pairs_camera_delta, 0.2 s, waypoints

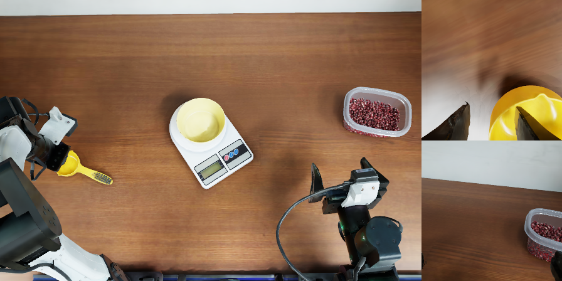R 267 54 769, -9 -87 49, 99 -12 -2, 95. L -386 39 923, -5 18 98, 92 40 -3, 38. Camera 908, -1 -34 -94

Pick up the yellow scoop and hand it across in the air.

R: position x=+0 y=+0 z=+0 | L: position x=+0 y=+0 z=+0 rotation rx=+0.0 ry=+0.1 rz=+0.0 grip=-5
